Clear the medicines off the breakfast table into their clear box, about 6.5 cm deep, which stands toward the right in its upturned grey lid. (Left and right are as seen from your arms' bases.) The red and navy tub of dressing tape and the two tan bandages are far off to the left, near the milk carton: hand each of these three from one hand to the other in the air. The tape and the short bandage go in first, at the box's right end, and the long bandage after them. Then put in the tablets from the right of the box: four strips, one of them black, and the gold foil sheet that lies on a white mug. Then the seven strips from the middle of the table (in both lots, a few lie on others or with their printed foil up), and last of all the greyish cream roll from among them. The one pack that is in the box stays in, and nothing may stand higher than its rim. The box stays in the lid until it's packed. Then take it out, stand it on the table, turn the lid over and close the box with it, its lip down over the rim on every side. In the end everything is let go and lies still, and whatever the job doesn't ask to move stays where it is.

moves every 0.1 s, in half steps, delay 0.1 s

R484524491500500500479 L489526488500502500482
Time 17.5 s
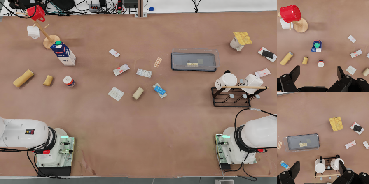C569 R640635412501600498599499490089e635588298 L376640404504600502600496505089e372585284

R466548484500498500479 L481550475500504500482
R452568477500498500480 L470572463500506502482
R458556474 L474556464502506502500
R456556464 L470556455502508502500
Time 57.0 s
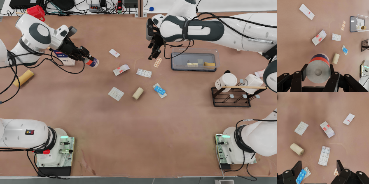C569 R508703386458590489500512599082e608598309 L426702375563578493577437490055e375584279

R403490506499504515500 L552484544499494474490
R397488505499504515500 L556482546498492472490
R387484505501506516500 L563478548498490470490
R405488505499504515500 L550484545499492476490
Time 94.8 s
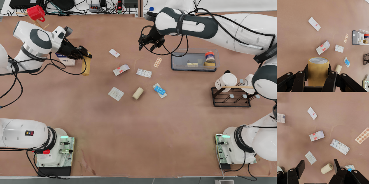C569 R502697389456589488587545520071e602600307 L424704381561578511579439498045e375584277

R440502514496498511500 L579498537494488489490
R435502513495498513500 L584496540493486487490
R427500511495498515500 L595494544493482485490
R440504514495498513500 L579494537494486489490
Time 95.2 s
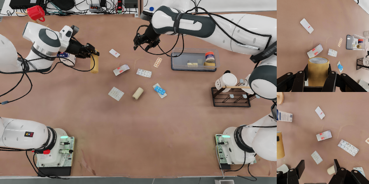C569 R495695387452587486584550521071e600601308 L435704385565574514575434503045e377585282

R438504517497498513500 L581496536492486489490
R436502517495498515500 L586494540494486489490
R428498515495498515500 L595492546493484487490
R440502516497498513500 L579494539494486489490
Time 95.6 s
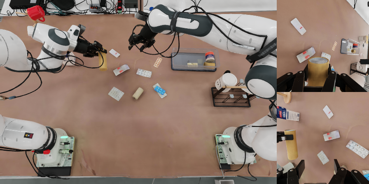C569 R488693386447583484580555522071e598603309 L445704389568571517571430509045e379586287

R440506516497498513500 L583494538493486487490
R438510515497498513500 L588494541493484487490
R432512516495500513500 L597492545493484485490
R444512518496500511500 L581494538496488489490
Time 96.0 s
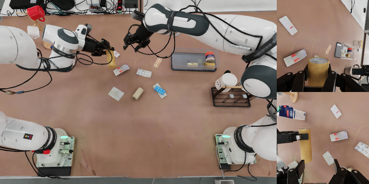C569 R481691384443580483577560523071e596605311 L456704392571567520566426515045e381588292

R444524518496500509500 L557494529496492493490
R442532516496500509500 L532494524497496495490
R444542514495502507500 L518490519
R446548513497502507500 L513486516
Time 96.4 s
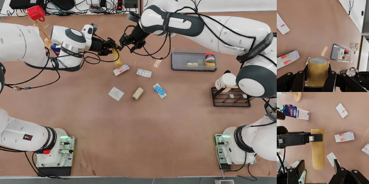C569 R474692383441578481575562523071e594608313 L463705395573565522563424518045e384590296

R459540517497502505500 L511486514
R460538516 L511486514
R462532516 L511488512
R464532514 L508494509
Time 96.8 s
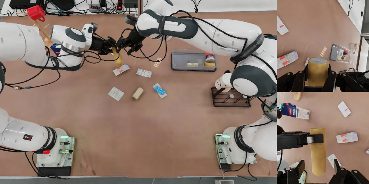C569 R471697383440578481574563523071e592611314 L464704396573565522562424518045e384590296

R468528513 L507498503
R468528513 L504502499
R470528514 L504502497
R468528515 L501500496
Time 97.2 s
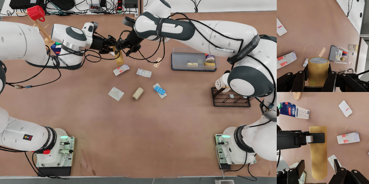C569 R469699382440578481574563524071e590613315 L465703397573564523561423519045e384590297

R468530515
R468530515
R472524514
R477520515
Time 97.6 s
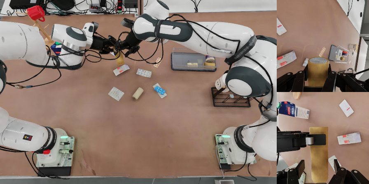C569 R467701382440578481574563524071e589614315 L465704397574564522561423519045e384590297

R479516517
R481514516499504504500
R481514516497504505500
R484516513
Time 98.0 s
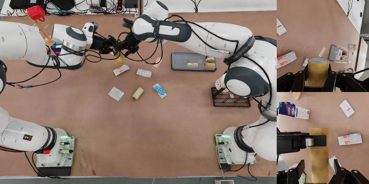C569 R466702382440577481574563524071e588615316 L465704397574564522561423519045e384590297

R490512512
R496506509
R499498506
R500494500
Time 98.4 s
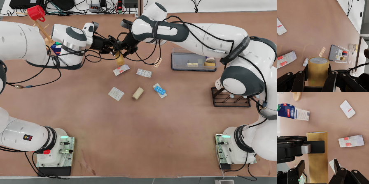C569 R464704384438577481573564522071e587618318 L465704397574564522561423519045e384590297

R501492496
R503496493
R505498493
R505500495
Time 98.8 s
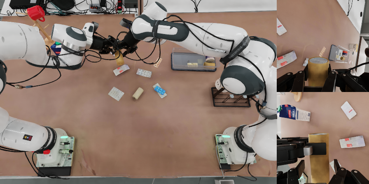C569 R463703385438576481573565522071e587618318 L465704397573564522561423519045e384590297

R507500494
R507500494
R507500494
R507500494
R507500494
R507500494
R507500494
R505498495
R504498497
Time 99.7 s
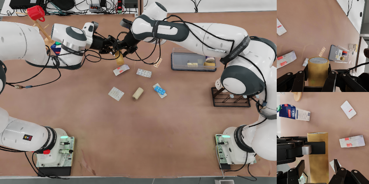C569 R464704384438576481573565522071e587618318 L465703397574564522561423519045e384590297

hold
hold
R500502502502500498460
R500502502502500498460
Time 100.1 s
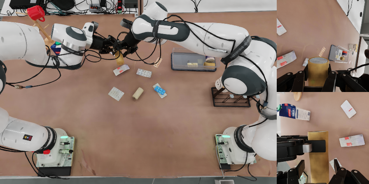C569 R464703384438576481573565522071e588617318 L465703397574564522561423519045e384590297

R500502502502500498460
R500502502502500498460
R500502502502500498460
R500502502502500498460
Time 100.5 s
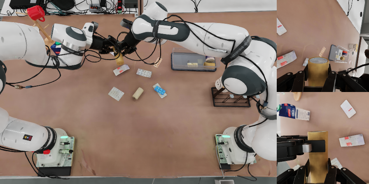C569 R464703383438576481573565522041e588617318 L465703397574564522561423519045e384590297

R500502502502500500460
hold
hold
hold
R501502504
R501502504
R501502504
R501502504
R501502504
R501502504
R501502504
hold
R501502504
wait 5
L500500500500498500518
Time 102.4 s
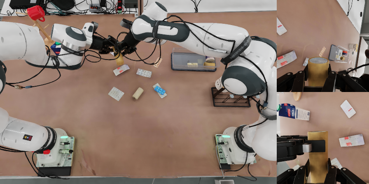C569 R464703383438576481573564522041e588617317 L465703397573564522561423519045e384590297

L500500500500500500518
L500500500500500500518
L502500500500500500514
R496498491
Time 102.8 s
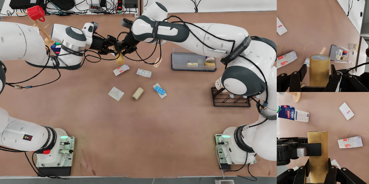C569 R465704385439577483574564522041e588617317 L465703396573564522561423519062e384590297

R494494489
R494494489
R494494489
R494494489
R494494491
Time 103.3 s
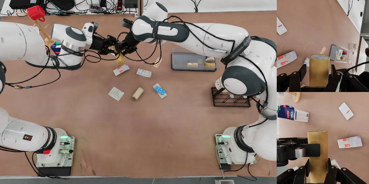C569 R465704385439577482574564522041e588617317 L465703396573564522562423519063e384590297

R495494495
R496494499
R496494501
R522510510500498500490 L483486497
